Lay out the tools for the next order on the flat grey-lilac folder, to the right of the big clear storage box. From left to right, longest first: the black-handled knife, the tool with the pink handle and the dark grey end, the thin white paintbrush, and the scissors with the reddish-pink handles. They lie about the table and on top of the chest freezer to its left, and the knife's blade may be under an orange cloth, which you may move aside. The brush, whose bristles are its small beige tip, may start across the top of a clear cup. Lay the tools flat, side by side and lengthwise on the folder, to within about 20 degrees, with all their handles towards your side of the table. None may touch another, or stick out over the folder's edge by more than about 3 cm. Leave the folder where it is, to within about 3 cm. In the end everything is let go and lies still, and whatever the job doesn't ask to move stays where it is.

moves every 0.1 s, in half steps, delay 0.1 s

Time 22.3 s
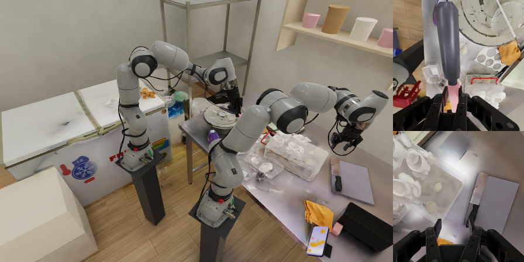C541 R683706458494600508599506491060e573617421 L564699515531591473565501576025e431607506

R296462555508456511500
R298464553509456509500
R300464552509456507500
R299464550509456507500
R301464550509456505500
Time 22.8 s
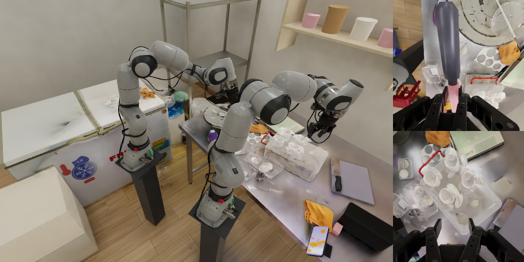C541 R651697473486598513597510522060e552607419 L564699515532591473565500576025e430607506

R303464550509456505500
R307464547510456502500
R309464547510458502500
R311466545510458500500
R313468544512458500500
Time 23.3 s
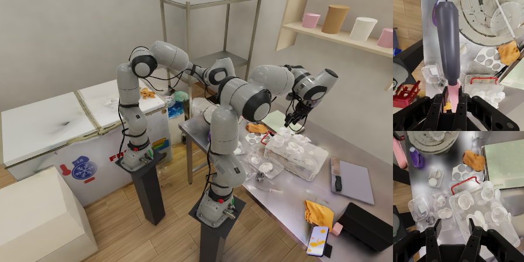C541 R623690487480596518588509547060e535603415 L564699515532591473565500576025e430607506

R314468544512458500500
R316478544512458500500
R318486543512460498500
R334526541510466499500
R349564535508472497500
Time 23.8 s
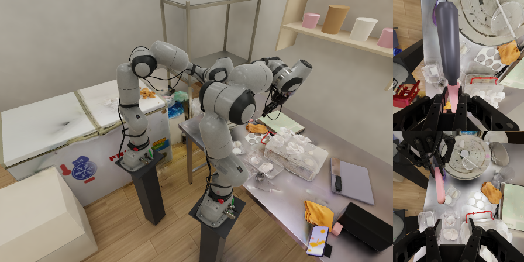C541 R591683502474594523571503570060e521603409 L564699515532591473565500576025e430607506

R392594520503482495500
R426608507499492496500
R456594492
R474576488
R486548486
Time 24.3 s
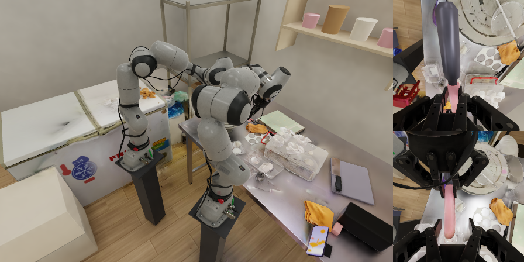C541 R577697507472593523565501576060e517604406 L564699515532591473565500576025e430607506

R492532487
R492522487
R492518489
R492518487
R492518487
R492518487
R492518487
R492518487
R494516489
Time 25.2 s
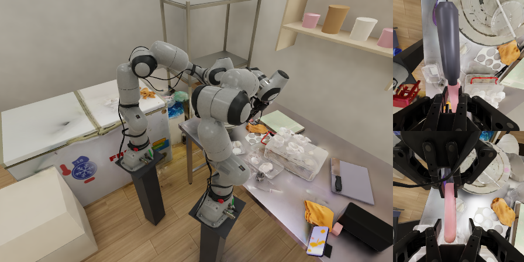C541 R576700507473593523565501576060e516604406 L564699515532591473565500576025e430607506

R495512491
R497506492
R499500494
R499498494
R501498494
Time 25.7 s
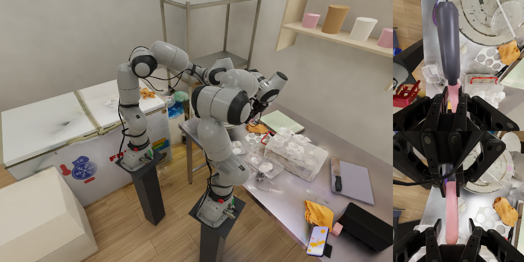C541 R576701506473594522565501576060e516604406 L564699515532591473565500576025e430607506

R501498494
R501498494
R499498494
R499498494
R499498494
R499498494
R499498494
R499498494
R501498494
R501498496
R501498496
R501498496
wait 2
R497498492500500498460
R494498489500500498460
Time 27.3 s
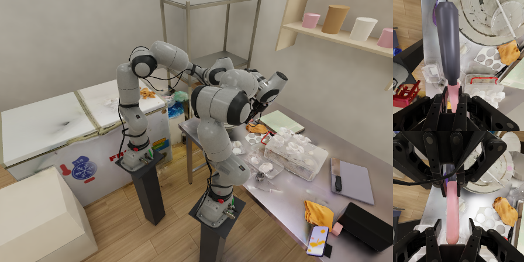C541 R576701506473594522565501576060e516604406 L564699515532591473565500576025e430607506

R494500489500500498460
R495500491500500500460
R497500496500500500471
R500498498500500500474
R500498498500500500474
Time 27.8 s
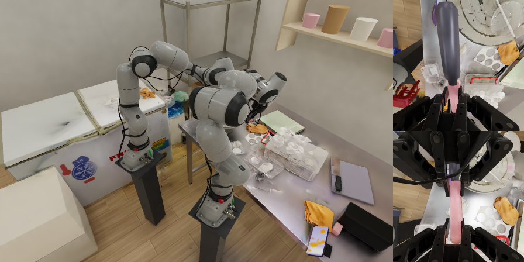C541 R575701505474594522565500576026e514604405 L564699515532591473565500576025e430607506

R500498498500500500474
L498500500500500500540
L498500500500500500540
L498500500500500500540
L498500500500500500540
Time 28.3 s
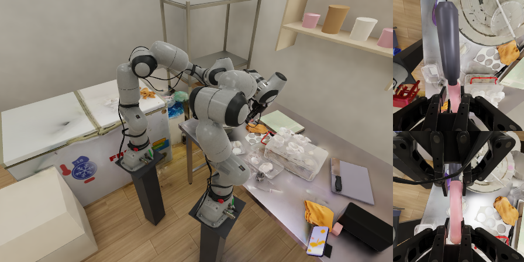C541 R575701505474594522565500576026e514604405 L564699515532591473565500576046e430607506

L493484505500500500540
L487466510500500500530
R518500497498504500490 L470434527500502500518
R536504495498508500490 L454404541502502502505
R575508489496516501490 L429406581507506503500
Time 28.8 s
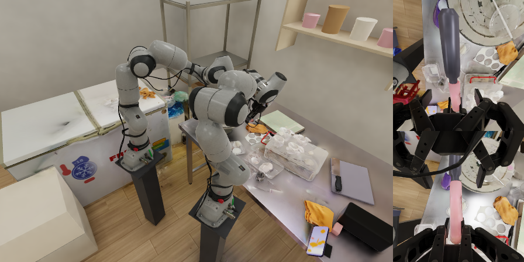C541 R576700504474594523567500575026e515604405 L560691518532591473565500576089e426606505

R613514483494524499490 L410420613509508503500
R652522477492532499490 L398458639513510504500
R681528477490536500490 L394492654515510506500
R694532475488538502490 L387518652518512509500
R702534474488540502490 L383532651520512511500
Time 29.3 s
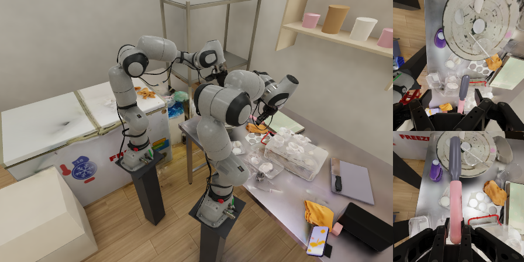C541 R598701498482595526579498561026e521604408 L545683541531592477568496573089e418604503

R702536470490540503490 L376532646522514513460
R701536466490540503490 L372528645522514513460
R695536454490540503490 L363524640522514513460
R695536448490540501490 L358522635522514513470
R691536439492540501490 L354522629522514513485
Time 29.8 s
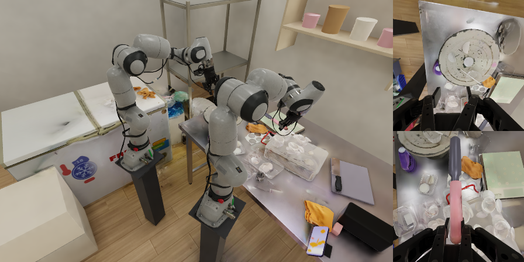C541 R634705488490595529593499536026e540604416 L521688571525596486574490567045e414603504

R688536431492540501490 L349522626520514513494
R684538420494542503490 L346522618520514515500
R681538412494542503490 L342522617520514515500
R677540403494542503490 L339520611520514515500
R673540399496540503490 L338520607520514515500
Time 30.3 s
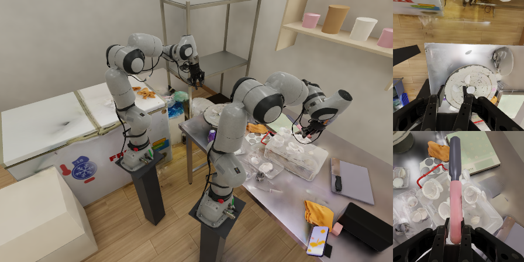C541 R661708473498595530599498513026e554607418 L497692592521598493579488560042e410603504

R668540394496540503490 L335520602520514515500
R664542390498542502490 L335520600520514515500
R659542385501542504490 L332520596523514517500
R654542384505542503490 L330520594523514517500
R650552384507542505490 L329518586521514517500
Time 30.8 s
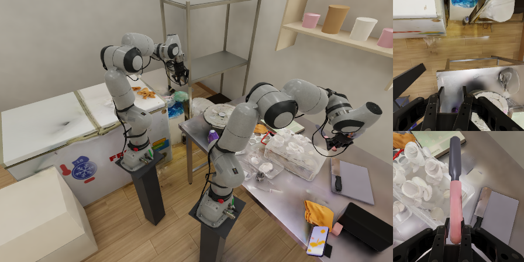C541 R688710450507596529599497487026e569614418 L466696610515599502584487553042e406603504

R646562383509540505490 L326518583521514517500
R638594394509538507490 L324518577521514517500
R630622408507534507490 L323516571521516517500
R610660435507528507490 L319516564519516517500
R597686459505522505490 L319516560519516517500
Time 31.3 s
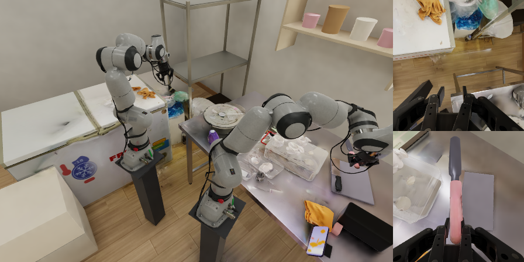C541 R708722428513594531594499465026e584625415 L434700625509599511588487545042e402603504

R573698485505514503490 L316514554519514517500
R555700504505508503490 L315516550517514520500
R541670514 L314516544517516520500
R531642516 L316518542515516522500
R526604512 L313520536515516522500
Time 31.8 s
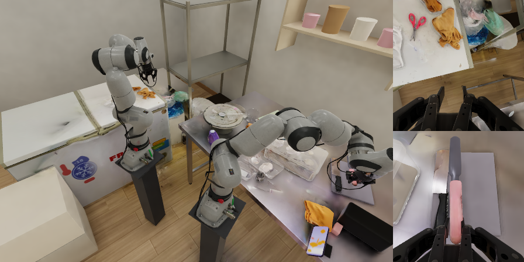C541 R715753427513595529591500458026e597640415 L400702633505598521592488537042e399603504

R524578509 L311524534513514522500
R519558505 L309532533514514524500
R517546504 L309538533512514525500
R514540502 L322566541510514523500
R512536502 L337590549507512521500
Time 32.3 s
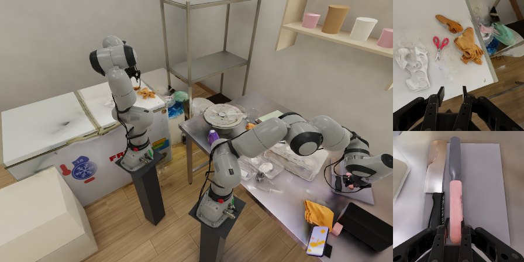C541 R717759428513595530591500458026e600645415 L366706635498595530595492530042e397604509

R512536502 L368626564505510518500
R512536502 L392652575503508518500
R512536502 L421660583498506516500
R510536500 L442658586496504515500
R510536500 L461628579496504513500
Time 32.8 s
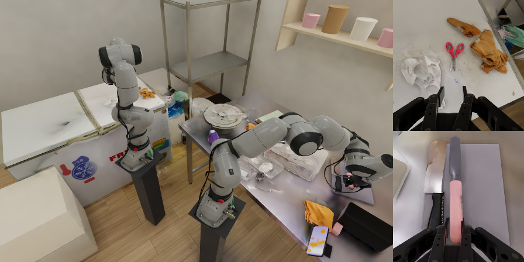C541 R717759428513595530591500458026e601645415 L349732643495594534596496526042e400610530

R510536502 L472600569498504510500
R510536502 L477558552499504506500
R510536502 L481528537499504504500
R510536502 L484508529
R510536502 L487502522
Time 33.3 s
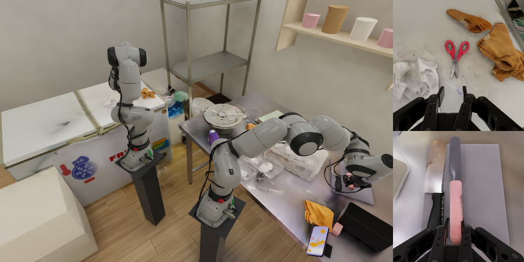C541 R717759428513594530591500458026e601646415 L346741648492594533596498527042e401616543

R510534500 L491506520
R510526499 L492508517
R508514499 L494510517
R502506502 L494510517
R496504503 L494510517
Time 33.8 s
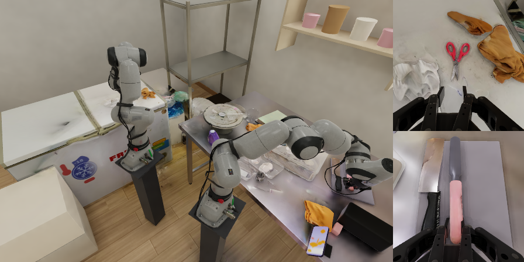C541 R719763428514594532591501459026e603649414 L346741648492594533596498527042e401616543

R494504503 L494510517
R492504503 L494510517
R492504503 L494510515
R492504503 L494512511
R492504503 L495510507
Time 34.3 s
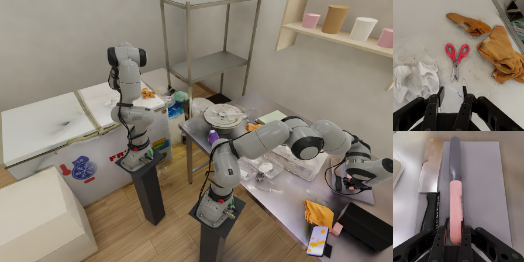C541 R719763428514594532591501459026e603649414 L346741650492594534597499525042e401617544

R492504503 L496506503
R492504503 L498504502
R492504503
R492504503
R492504503
R492504503
R492504503498500500514
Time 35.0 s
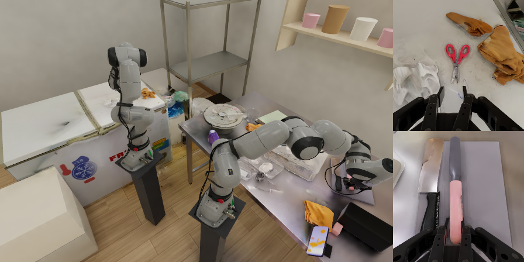C541 R719763428514594532591501459026e603649414 L345742650492594533597499525042e401617545

R492504503498500500509
R492504503498500500509
R494504501
R493486495
R493468493
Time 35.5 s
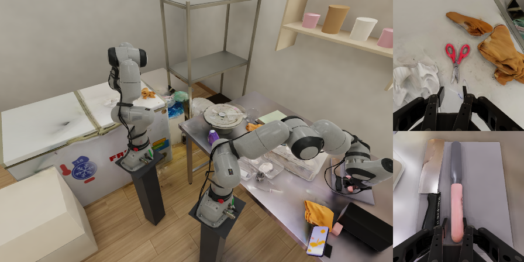C541 R719763428514594532591501459035e602648414 L345742651492594533597499525042e400618545

R490428489
R490388485
R483338482
R476304475
R461290482495506505500
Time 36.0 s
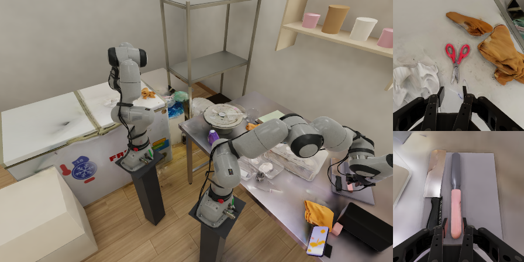C541 R720748429515593534592500460035e599642414 L345742651492594533597499525042e400618545

R444292488493508505500
R417316514491514505500
R396340538489518508500
R373382568489522508500
R355412586489526508500
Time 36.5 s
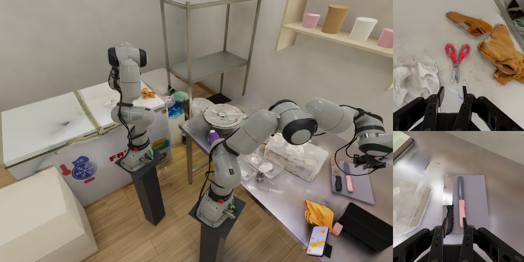C541 R711716436515593534589502455035e584625415 L345742651492594533597499525042e400618545

R346444594489528506500
R344464594488530504500
R344474592488530504500
R346474590490530501500
R348472590492530499500
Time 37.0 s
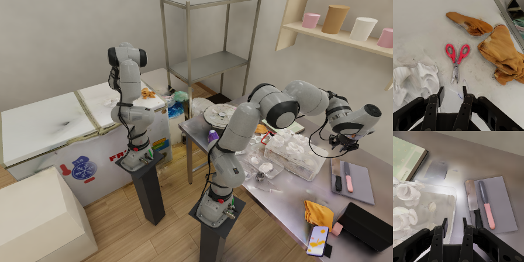C541 R684711462515595527580504440035e563611420 L345742651492594533597499525042e400618545

R350468589492530499500
R349466587493530497500
R351466587493530497500
R353466585495530495500
R355466585495530495500
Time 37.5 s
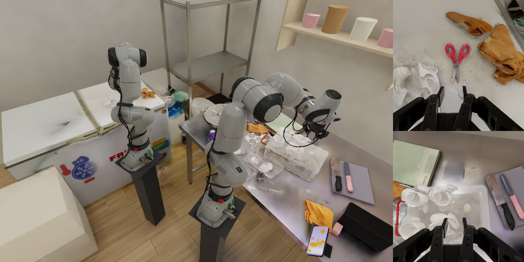C541 R656709484517596522569505428035e546605419 L345742651492594533597500525042e400618545

R357466582495530495500
R359466582495530495500
R361466582497530492500
R362466579497530492500
R362466577497530490500
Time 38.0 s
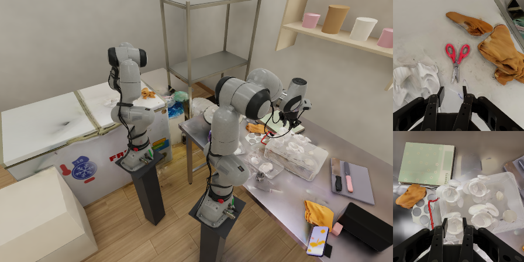C541 R628708506519597518556504417035e535603417 L345742651492594533597500525042e400618545

R364466575497530490500
R363466573497530490500
R363464571497530492500
R365464569497532492500
R369462568497532490500
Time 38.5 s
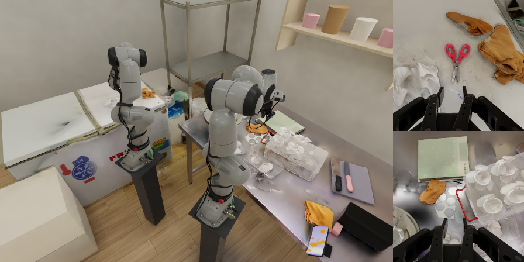C541 R601707523521597514543504410035e528603418 L345742651492594533597500525042e400618545

R371460572496532488500
R374458576496530488500
R374460580497530490500
R375464585499530490500
R376470591499532492500
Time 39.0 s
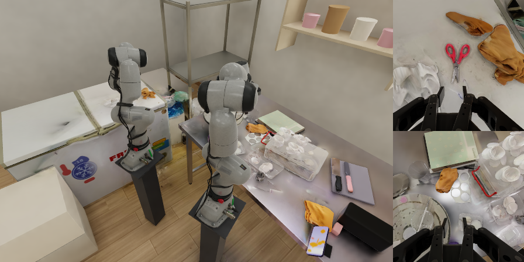C541 R571703537525596509528501404035e525604421 L345742651492594533597500525042e400618545

R375476598499532492500
R378492601499532492500
R381506607501532492500
R417542593501526494500
R453570580501522496500
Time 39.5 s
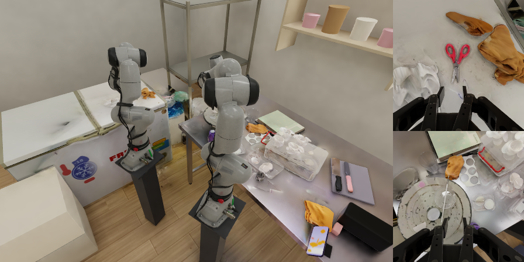C541 R543704552529596504512500401035e531606432 L345742651492594533597500525042e400618545

R500574557501516496500
R528564538501512494500
R535530529503510493500
R532502524507508491500
R524482523506506489500
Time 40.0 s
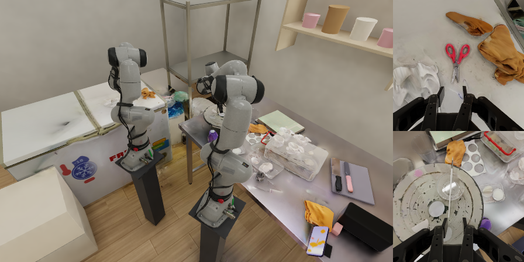C541 R541719556526597499507497400035e539611444 L345742651492594533597500525042e400618545

R521472519508504489500
R519474517508504489500
R522476515506504489500
R522476515506504489500
R522476515506504489500
R522476515506504489500
R522476515506504489500
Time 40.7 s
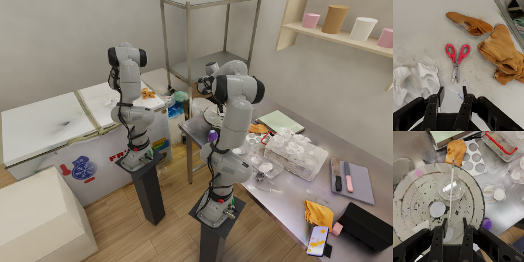C541 R542718558527596500507498400035e539612445 L345742651492594533597500525042e400618545

R520480511506504489500
R513486506503504493500
R508490499
R506494497
R505494495
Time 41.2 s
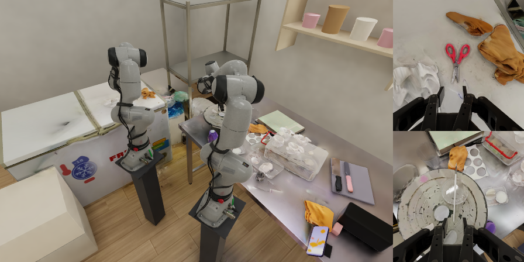C541 R543716559530596502506500400035e539612445 L345742651492594533597500525042e400618545

R505496495
R505496495
R505496495
R503496495
R503496495
R503496495
R503496495
R503496495
R503496495
R503496495
R501496496
R502496498
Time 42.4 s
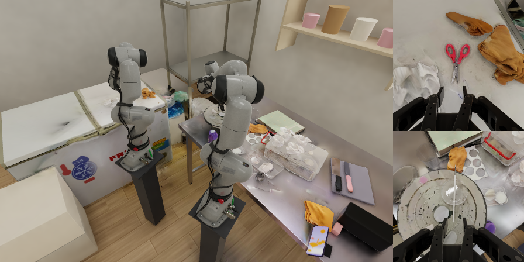C541 R544716559530595501505500400035e539612445 L345742651492594533597500525042e400618545

R506508499 L499516504500502500500
R510520502 L498534510
R517542508502502498500 L493566523502506502500
R522564511 L487596536502508502500
R516574514 L480604543503510504500
R510574515 L475602548503508506500
